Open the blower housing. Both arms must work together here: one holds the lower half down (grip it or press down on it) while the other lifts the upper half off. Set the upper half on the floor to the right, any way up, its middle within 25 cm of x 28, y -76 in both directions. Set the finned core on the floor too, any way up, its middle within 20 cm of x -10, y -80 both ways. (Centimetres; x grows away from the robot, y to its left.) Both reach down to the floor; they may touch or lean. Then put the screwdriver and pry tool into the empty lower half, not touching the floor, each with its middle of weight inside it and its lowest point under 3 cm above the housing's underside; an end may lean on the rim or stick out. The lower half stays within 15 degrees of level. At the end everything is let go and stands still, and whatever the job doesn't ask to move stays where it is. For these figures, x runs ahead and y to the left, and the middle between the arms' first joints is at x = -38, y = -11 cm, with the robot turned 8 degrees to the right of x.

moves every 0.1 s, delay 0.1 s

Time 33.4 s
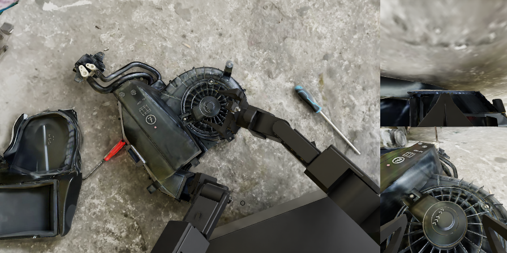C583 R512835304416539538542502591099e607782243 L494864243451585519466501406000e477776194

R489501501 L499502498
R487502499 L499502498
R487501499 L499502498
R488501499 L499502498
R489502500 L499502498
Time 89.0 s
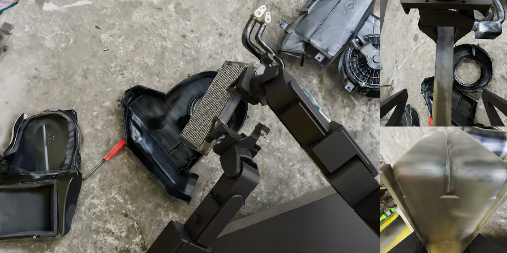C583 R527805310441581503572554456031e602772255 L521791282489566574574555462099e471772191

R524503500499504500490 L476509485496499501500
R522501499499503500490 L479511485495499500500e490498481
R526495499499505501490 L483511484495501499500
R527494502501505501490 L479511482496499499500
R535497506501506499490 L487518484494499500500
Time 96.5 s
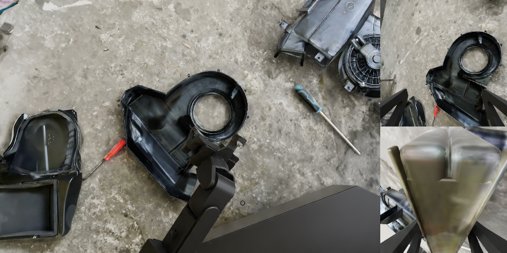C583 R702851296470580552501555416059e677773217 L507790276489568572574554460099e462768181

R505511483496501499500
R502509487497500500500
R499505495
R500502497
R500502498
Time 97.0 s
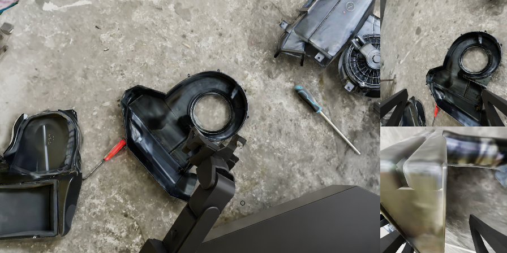C583 R704853293471581551500553415065e678773215 L507790276489568572574554460099e462768181

R501492494
R502482490
R504477488
R504478493
R503481496
R502487498
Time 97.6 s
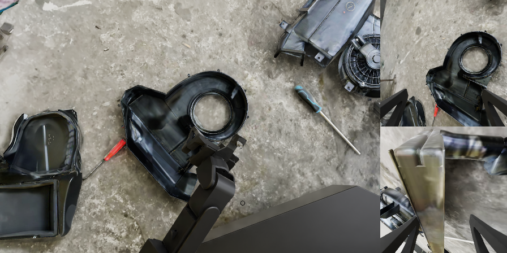C583 R704847288471583548499550414065e679774208 L507790276489568572574554460099e462768181

R500489500
R499488501
R501487500
R502488499
R501488500
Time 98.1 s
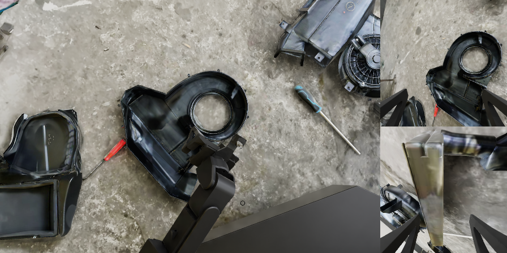C583 R705843286471583548500550414065e679774204 L507790276489568572574554460099e462768181

R501488500
R501490500
R501492501
R500494502
R500496502
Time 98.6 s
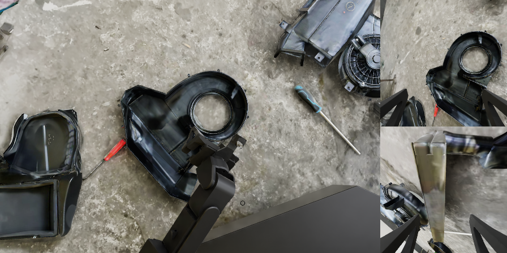C583 R705840285471583548500550414065e680774202 L507790276489568572574554460099e462768181

R500496502
R500497501
R500497501
hold
hold
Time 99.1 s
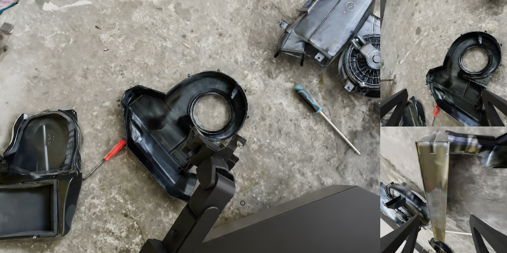C583 R705839286471582549500551414065e679774202 L507790276489568572574554460099e462768181

hold
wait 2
R489497502501493497480
R478494504503485494480
R471493505504481492490
R471493505503482492500
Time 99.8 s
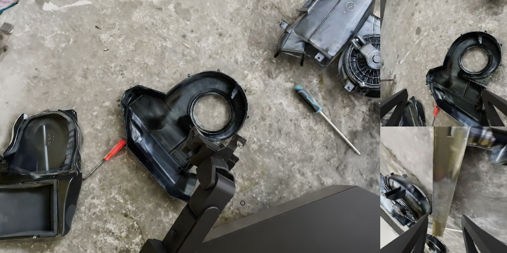C583 R700837287469581549512555417044e679774200 L507790276489568572574554460099e462768181

R472493505503482492500
R472492506504481492500
R471492505504481492500
R471493504503481493500
R471494504503481493500
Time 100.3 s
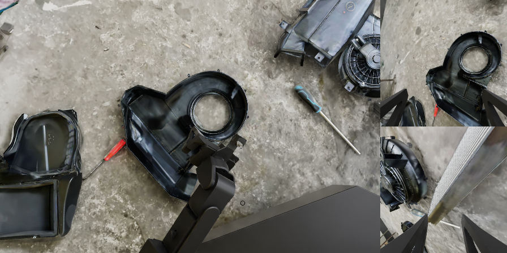C583 R687833289465582545543557430044e680774197 L507790276489568572574554460099e462768181

R473493505504482492500
R473492505504482492500
R474492505504481491500
R474493505504481491500
R476492505504481491500
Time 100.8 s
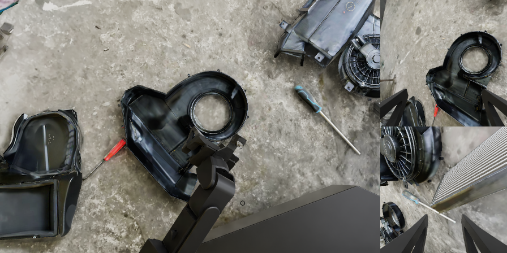C583 R672830291461583540568555452044e681774197 L507790276489568572574554460099e462768181

R478492505504481491500
R478493505504481491500
R477496503504482491500e503497509
R476497504505482491500e502497509
R473497505505482493500
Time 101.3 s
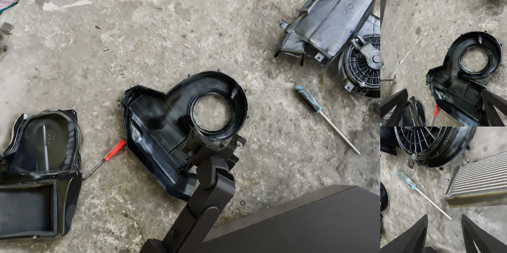C583 R659829291461586533586547480044e682772199 L507790276489568572574554460099e462768181

R473497505505481492500
R475495508506482492500
R475494509506482492500
R474497507506481492500
R474499507506481492500
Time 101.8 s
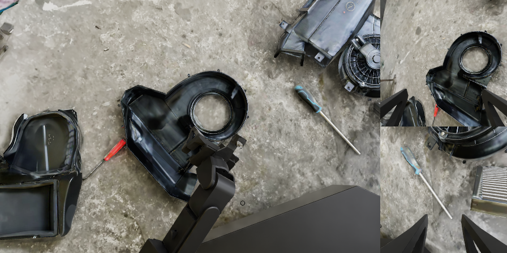C583 R645831290462589526592537512044e683771203 L507790276489568572574554460099e462768181

R475500506506482492500
R475500506506482492500
R475500504506482492500
R475500505506482492500
R476502505506481492500
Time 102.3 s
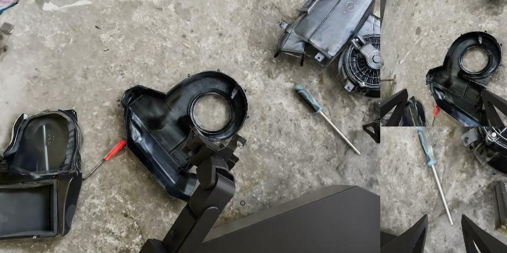C583 R632834288465591522587523543044e681771209 L507790276489568572574554460099e462768181

R477503506506481493500
R483508506505485493500
R488513507504487493500
R492521506502493496500
R496526506
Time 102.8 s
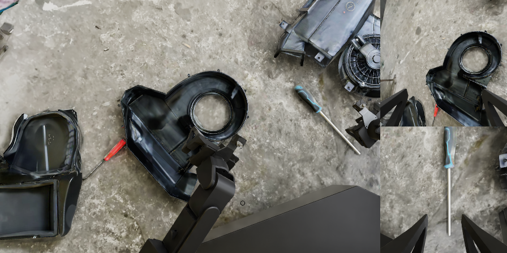C583 R621838289468593521574510567044e678772216 L507790276489568572574554460099e462768181

R497530503
R497528502
R500523505
R503513506
R502511506
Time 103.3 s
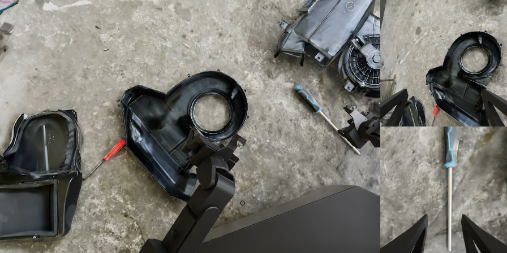C583 R619850289469593521574510567044e674775219 L507790276489568572574554460099e462768181

R500510506
R499511505
R499510504
R500509505
R500508506
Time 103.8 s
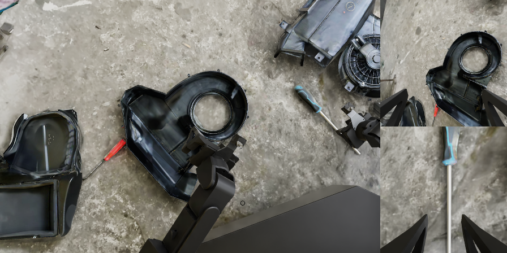C583 R619854289469593521574510567044e672776220 L507790276489568572574554460099e462768181

R500508506
R500507505
R500504504
R500501505
R500500506
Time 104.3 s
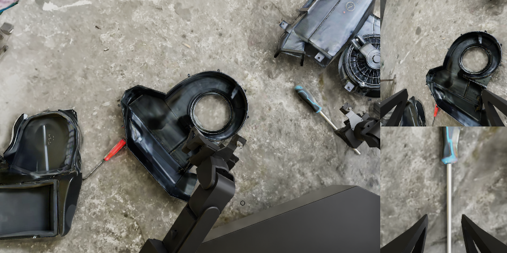C583 R619857289469593520574510567044e671777221 L507790276489568572574554460099e462768181

R500500506
R500500506
R500500504
hold
hold
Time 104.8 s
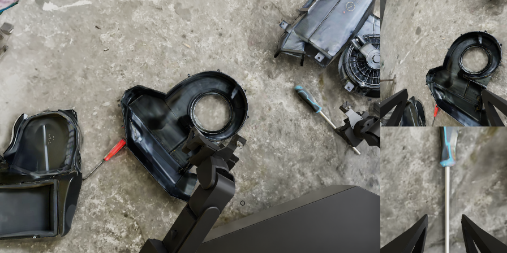C583 R619857290469593521574509567044e670777222 L507790276489568572574554460099e462768181

hold
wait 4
R499510501499500500496
R498521502
R497528502
R497530499
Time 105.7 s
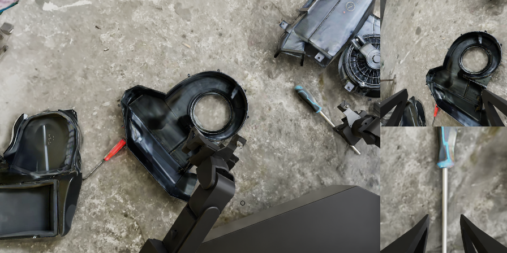C583 R618862292469593521573509568040e668777224 L507790276489568572574554460099e462768181

R500526498
R502520498
R503512497
R501505498
R500502499500500499460
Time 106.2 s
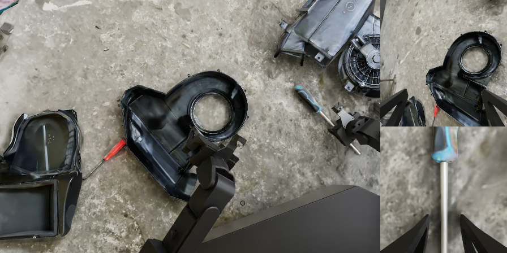C583 R618871292470593520574509567040e662779228 L507790276489568572574554460099e462768181

R499502499500500499460
R498501499500501500475
R497501499499501500494
R498501499499500500494
R498501499500500500494
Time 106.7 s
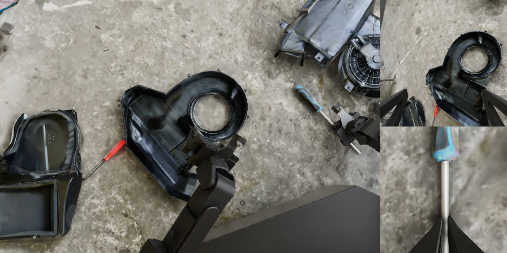C583 R618871292470593521574509567007e662779229 L507790276489568572574554460099e462768181

R498490499
R499480498
R497470503
R500464511
R503459521504501501494
R502458522504501501494
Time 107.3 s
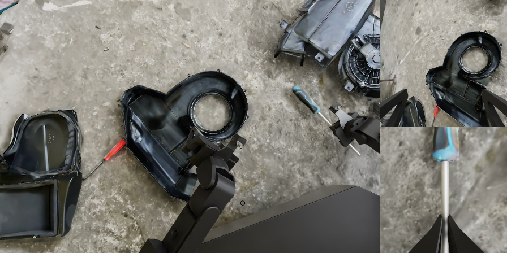C583 R615863291471594517573511567007e664779226 L507790276489568572574554460099e462768181

R502472514503500500494
R503485509503499500494
R506492506
R507493506
R507493506
R507493506
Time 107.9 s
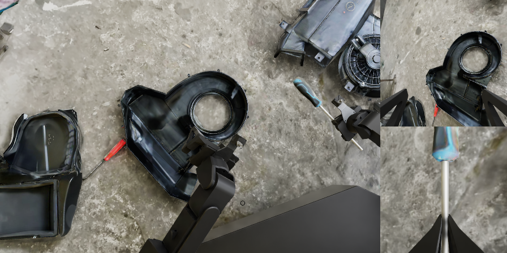C583 R614856294471594518573510567007e666778226 L507790276489568572574554460099e462768181

R506494505
R503496504
R501498501
hold
hold
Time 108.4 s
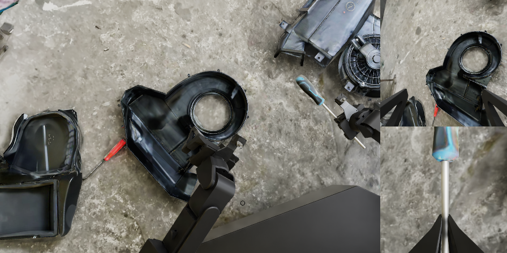C583 R615854296471594519573509567007e667777226 L507790276489568572574554460099e462768181

hold
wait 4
R489491504503493501494
R478481508506486501494
R480483509506489500494
R475479512507489501494
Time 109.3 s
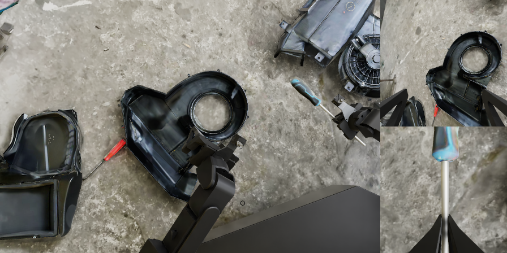C583 R612850296468593520566507574007e668776228 L507790276489568572574554460099e462768181

R472478510508485500494
R477483509506488500494
R476480511507488501494
R475479510507485500494
R479483508505489500494
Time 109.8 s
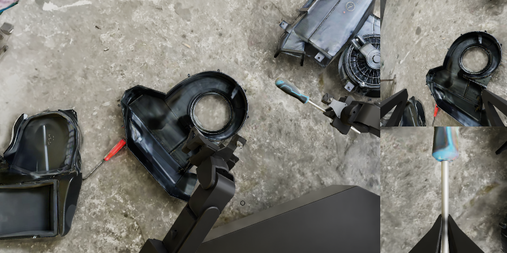C583 R602842300463590522549499587007e666774233 L507790276489568572574554460099e462768181

R476480512507488501494
R474480509508484500494
R478483508506489500494
R477481510506489501494
R473481508507484500494
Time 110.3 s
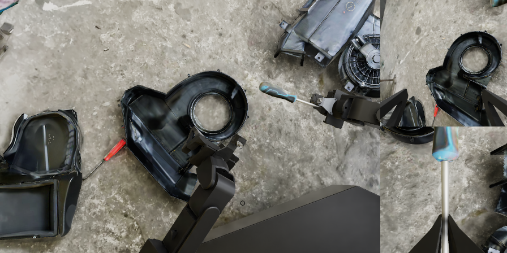C583 R592833303457588522530490595007e664771240 L507790276489568572574554460099e462768181

R478484508506489500494
R475482509506489501494
R470484503507484501494
R462481504508482501494
R460481504509482501494
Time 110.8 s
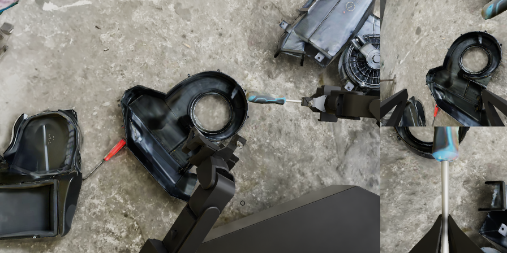C583 R582826306452586521506479598007e661767248 L507790276489568572574554460099e462768181

R454484498508481502494
R452486494507481502494
R453488493508481502494
R453489492508481502494
R459493490507483501494 L501509488499503499471
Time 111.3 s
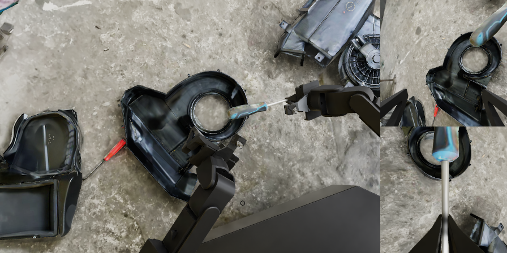C583 R565819306445582517476465591007e653763257 L507790276489568572574554460099e461768180

R462495490506486501494 L504518475498506497471
R466497490505487501494 L503526463495507497484
R475497492503491501494 L503516473496505499500
R474497493504491500494 L506512477498505498500
R472499492505489500494 L509514473499507496500
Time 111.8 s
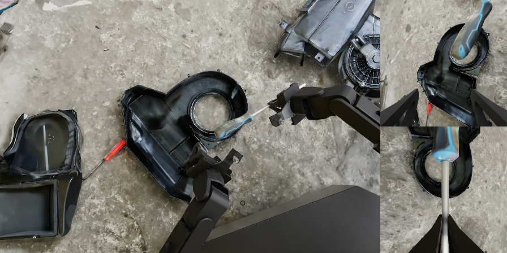C583 R553818302442580513459458581007e645761262 L507798267496570571573551454069e459767172

R465498489505487501494 L507524461496508497500
R472498492503491501494 L505517472496506499500
R472499491504490500494 L504504488498503499500
R467501491507486500494 L505496497
R469500491505489500494 L504496498
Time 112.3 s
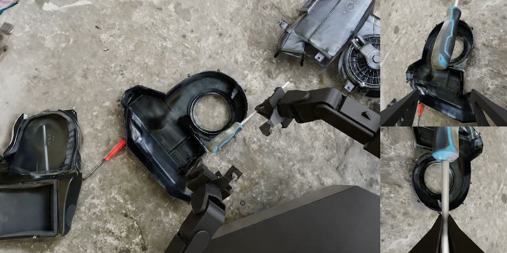C583 R543818298439579508445451568007e638759266 L508805257504573568571546447069e456765164

R465498489505488500494 L503496498
R465500489507485500494 L503496498
R472500493505489500494 L502498498
R482499495501495500494 L501506504
R495502500 L501514510
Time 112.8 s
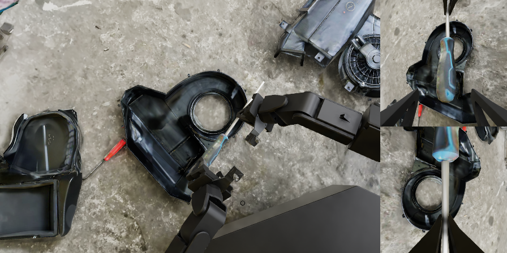C583 R530817293437578502434445551007e628756270 L509804257505572569570546446069e456765165

R498502503 L500521514
R496500502 L498524518
R496500502 L499521519
R496500502 L498519516
R495499500 L499516513
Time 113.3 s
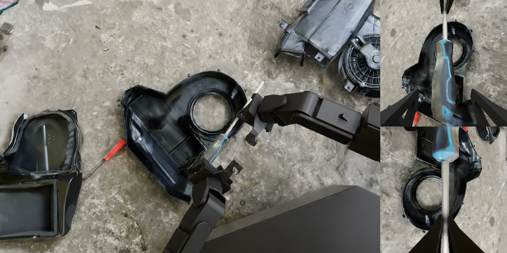C583 R530818293438578502434446552007e628756270 L510811261506572569570546446069e458768167

R495499499 L499513511
R497500499 L499511510
L500510510
L500509510
L500509510
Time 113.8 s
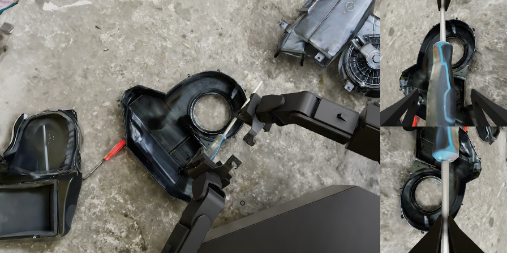C583 R529817294438578502433446551007e626756270 L510816265506573568571545446069e460769170

L499508509
L499506507500499501460e507506504
L500505506500499501460e506506502
L500503506501499500460
L501503504500499500465
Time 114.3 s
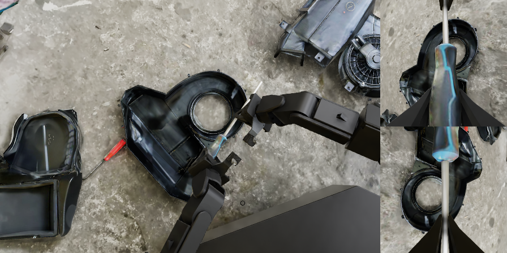C583 R529818293438579502433446551007e626756270 L510817267505572569570546446034e462770171

L501503504500499500467
L502503504500499500467
L501502503500499500467
L501501502
hold
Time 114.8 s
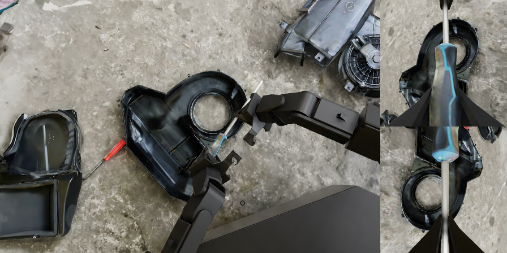C583 R530818294439579503433446551007e626756270 L510818268505573569570546446034e462771172

R499499499
R499499499
R499499498
R499498499
R498498499
R498498498500500501539
R498498499500500501539
R500500499501500500531
R503504501501500499510 L498498499
R502504500 L498498499
